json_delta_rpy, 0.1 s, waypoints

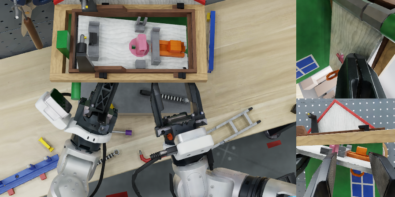R 288 -17 226, 90 0 44, 2 -100 -4, 41. L 323 61 223, 68 -55 49, -53 9 84, 0. Camera 116 59 791, 26 -6 -96, -24 -97 0

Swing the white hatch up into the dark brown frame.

{"right": {"position": {"x": 1.6, "y": -1.7, "z": -8.1}, "rotation": {"roll": -0.9, "pitch": 2.1, "yaw": -0.8}, "grip": 0.52}, "left": {"position": {"x": -0.8, "y": 0.7, "z": 2.6}, "rotation": {"roll": -0.6, "pitch": -1.7, "yaw": -0.2}}}
